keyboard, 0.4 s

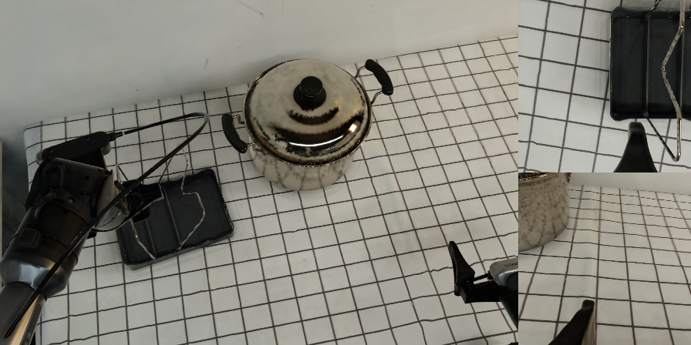R 339 683 233, -13 37 92, 98 -12 18, 100. L -201 642 265, -9 95 29, 94 -1 34, 46. Camera 835, 0 89 46, 100 0 0

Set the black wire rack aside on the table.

L> d1 f4 w5 k1 q1 x1
